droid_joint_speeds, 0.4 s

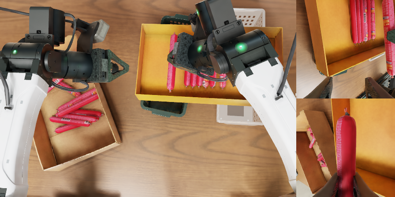R joints 25 107 98 -54 -28 40, 381 -1 232, 20 58 -79, -9 -79 -61, 16. L joints -3 97 90 -67 42 -3, 353 124 247, 17 -67 -73, -15 -75 65, 36. Camera 144 -3 875, 21 9 -97, 2 -100 -9

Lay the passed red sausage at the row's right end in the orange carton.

[-0.14, -0.06, -0.01, -0.23, 0.19, -0.28, 0.89, 0.14, 0.14, 0.18, -0.25, -0.29, 0.55, 0.61]
